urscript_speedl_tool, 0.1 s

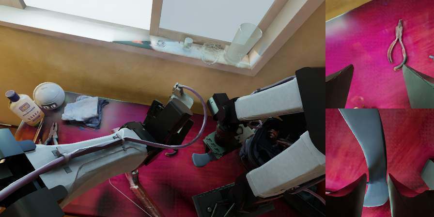R 271 628 175, 26 96 -12, 42 -22 -88, 32. L 89 546 231, 35 70 62, 87 1 -50, 77. Camera 686, 13 87 48, 99 -15 0

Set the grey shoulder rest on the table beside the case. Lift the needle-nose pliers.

speedl(in_tool([0.001, -0.007, 0.036, 0.03, 0.02, -0.14]), a=5) # right
rq_move(255) # right
speedl(in_tool([-0.080, 0.067, 0.091, -0.09, -0.05, 0.10]), a=5) # left
rq_move(25) # left
